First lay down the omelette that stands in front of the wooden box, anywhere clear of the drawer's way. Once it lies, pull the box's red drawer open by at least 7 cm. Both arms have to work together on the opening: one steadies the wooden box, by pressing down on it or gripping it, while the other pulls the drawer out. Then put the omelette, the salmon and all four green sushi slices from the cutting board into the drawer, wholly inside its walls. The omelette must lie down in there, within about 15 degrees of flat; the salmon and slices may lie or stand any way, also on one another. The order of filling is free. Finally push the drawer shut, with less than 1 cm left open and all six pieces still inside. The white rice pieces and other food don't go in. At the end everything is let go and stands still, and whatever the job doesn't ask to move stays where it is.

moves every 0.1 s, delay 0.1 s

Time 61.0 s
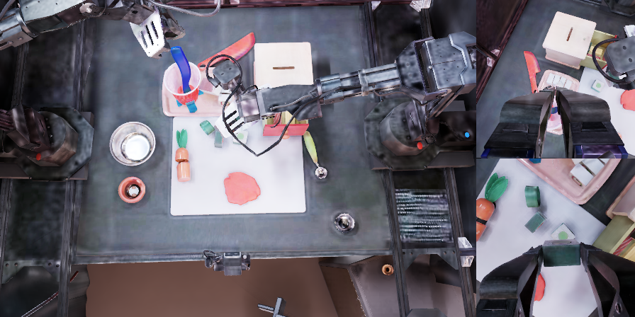C576 R499734334478594525582504557035 L469688363558578523464500593000

R542499506500521497490
R542499508500522497490
R542500510500522497490
R541501510500522498490
R539501509500521498490
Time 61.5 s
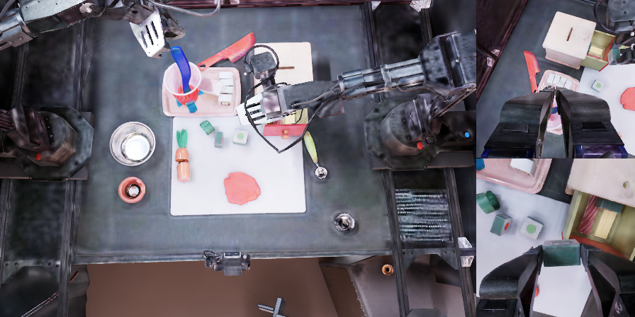C576 R515733337490595528597503526035 L469688363558578523464500593000

R529502507500514498490
R525504508500512497490
R523507509500511497490
R522508509500511497490
R518506507500508497490
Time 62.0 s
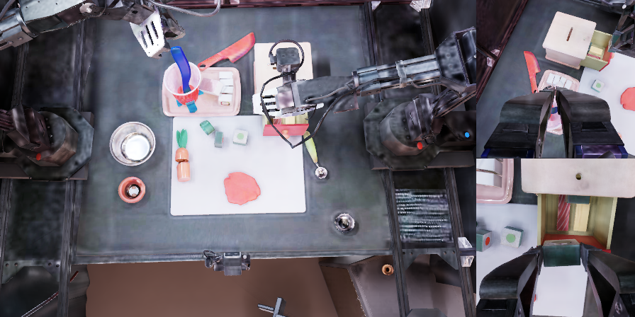C576 R524734340496596528600502507035 L469688363558578523464500593000

R513509506501505497490
R509510505501503497490
R507511506501502498490
R506512506501502498490
R506514506501502497490
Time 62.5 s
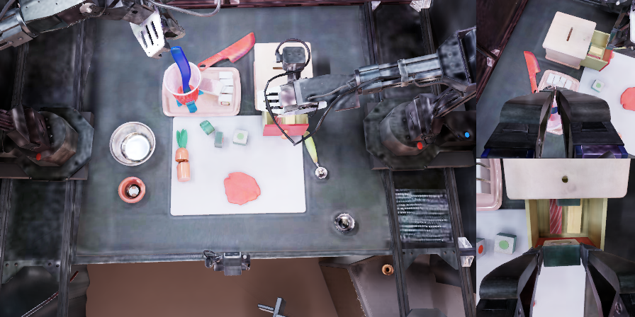C576 R526736341498596528600501503035 L469688363558578523464500593000

R506513506501502497490
R506511505501502497490
R506508504501501497490
R507507504501501497490
R507507504501501497490
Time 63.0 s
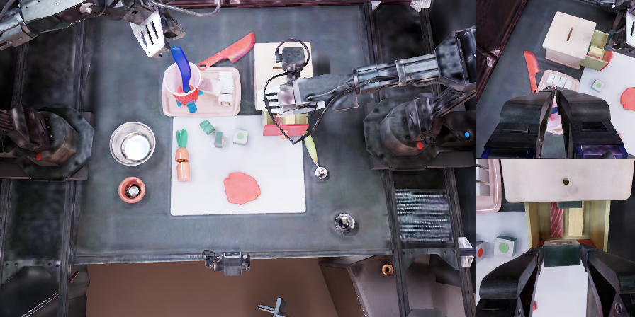C576 R526738342498596528600501502035 L469688363558578523464500593000

R506507503501501497490
R507507503501501497490
R505505503501501497490
R503503502
R502502501
hold
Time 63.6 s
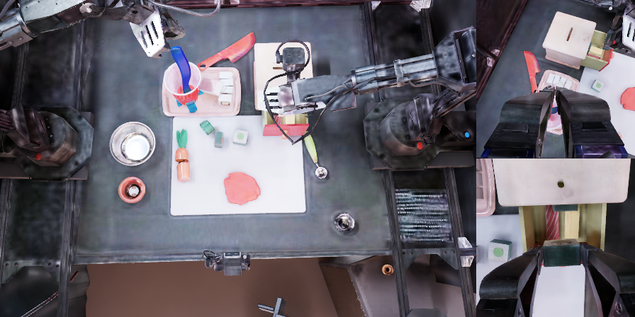C576 R527739343501596528600499502035 L469688363558578523464500593000

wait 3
R503514504500501499490
R507528507500502497490
R507525507500502497490
R504525506
R502528506
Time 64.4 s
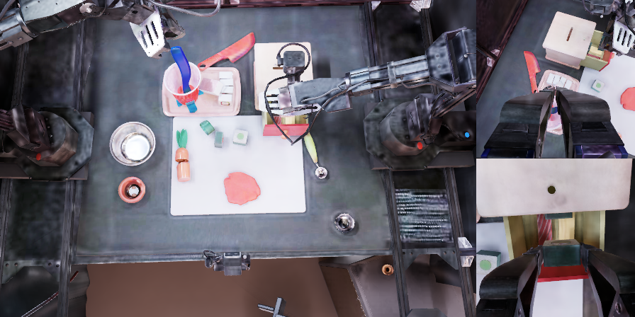C576 R529748345505596529600495500035 L469688363558578523464500593000

R500531505503499501490
R500532504506499501490
R499525502507498501508
R498519500508498501500
R498511500505498500514
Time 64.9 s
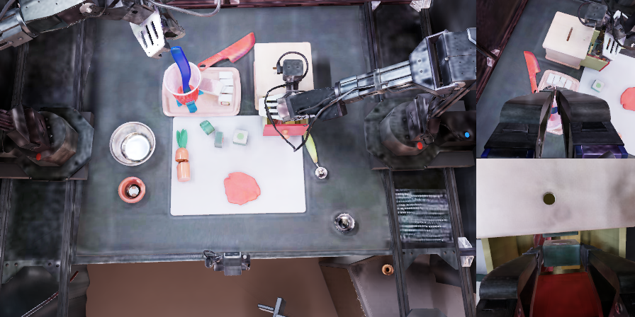C576 R530760348503593537600497498036 L469688363558578523464500593000

R500506500502498499509
R496499500500498501500
R493494500500498503500
R493478500499496503500
R492462502499493502500
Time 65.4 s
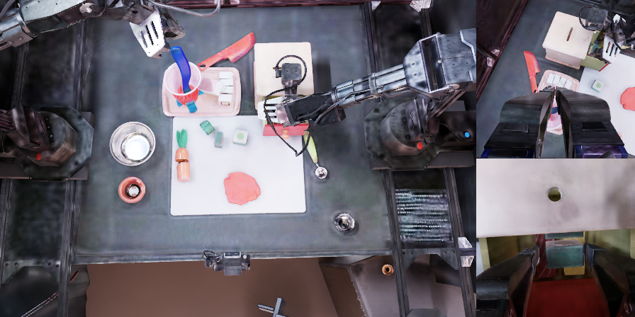C576 R529760348502592538600497502045 L469688363558578523464500593000

R492452501497488501500
R493452501496484500500
R489460498495481500500
R485469495495480499500
R475481491495479498505
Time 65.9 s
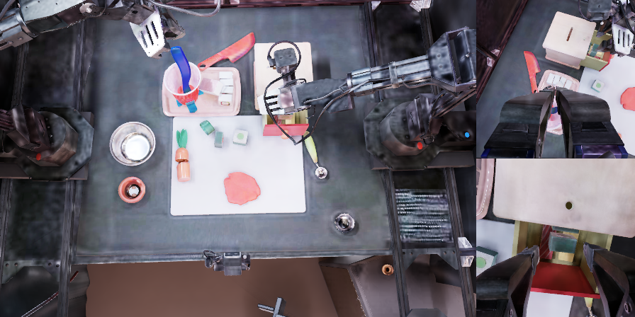C576 R525744347497595532595493531046 L469688363558578523464500593000

R467489489495479498505
R462494487494479498505
R460495486494479498500
R459494485494479498500
R458494485494479498500
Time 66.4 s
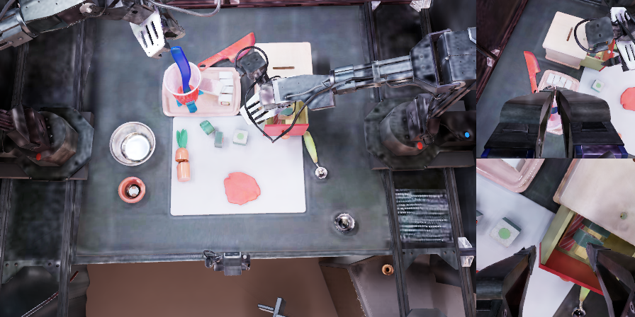C576 R512743342494597524581491558051 L469688363558578523464500593000

R458495485494479499500
R459495486494479499505
R461499486494479499506
R464504486494479499500
R467511486494478499500
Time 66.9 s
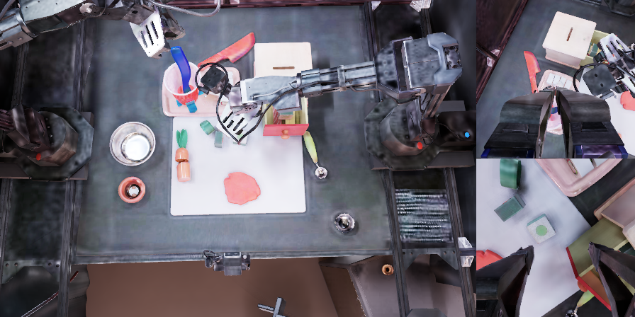C576 R497746336495599513556492582057 L469688363558578523464500593000

R470514487494479499500
R479508491495486500500
R481506492496489501505
R481503493496489502505
R480504493496489502500
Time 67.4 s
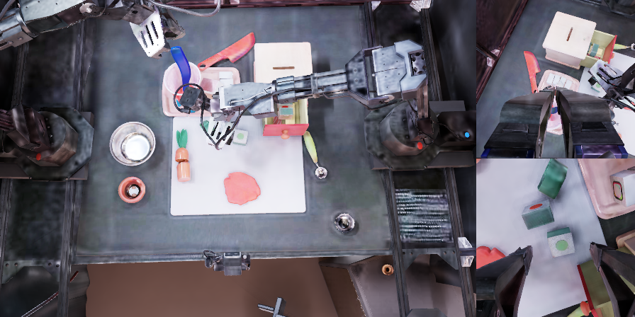C576 R490754332498600506534495594061 L469688363558578523464500593000

R482502494497490502500
R486497496498494503500
R488496495498495503500
R489496495497496502500
R489497496497495502500
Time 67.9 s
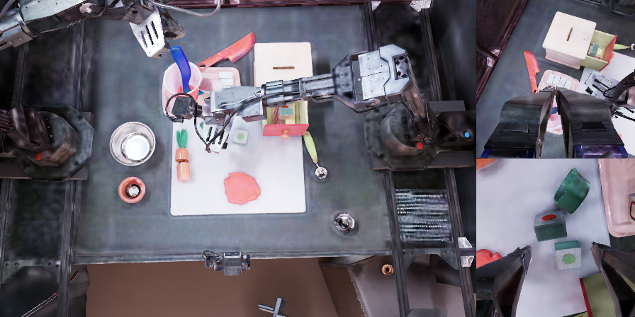C576 R487758330499600503525497597061 L469688363558578523464500593000

R490497496498495502500
R489496496498496503500
R490496495498496502500
R491494497498497503500
R492492497498498503500
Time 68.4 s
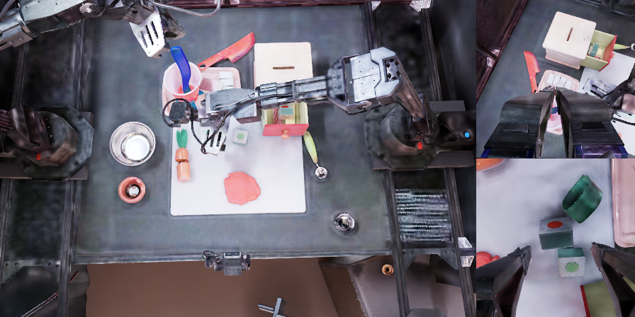C576 R486761330501600501520498598061 L469688363558578523464500593000

R492490497499499504500
R492489498499499504500
R492489498499500504500
R492489498499499504500
R494490498499500503500
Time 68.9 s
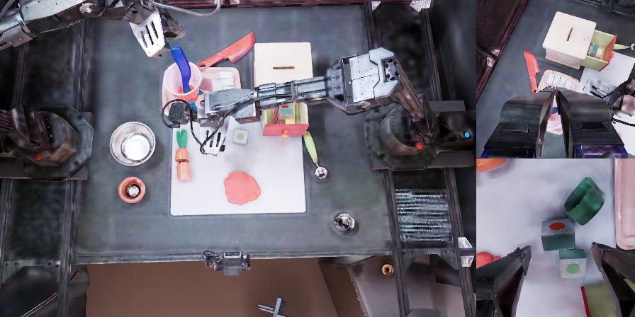C576 R484760329500600501519499598061 L469688363558578523464500593000

R496492499
R498494500
R499495500
R499495501
R499496500
R499497500
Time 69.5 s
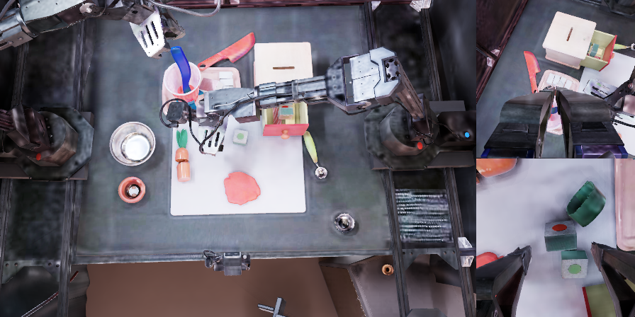C576 R484759329499600500519500598061 L469688363558578523464500593000

hold
hold
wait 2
R503510501500497499500
R506521503500495497500
R508528503500496497500
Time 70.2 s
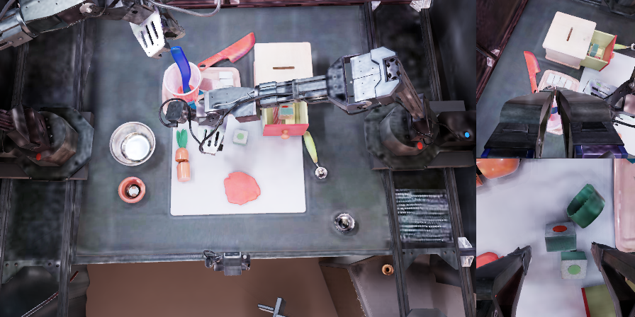C576 R483759329497600500516501599061 L469688363558578523464500593000

R509534502500499496500
R508531500500500496488
R508527499500500496488
R507521498500500497482
R507518499500500497488
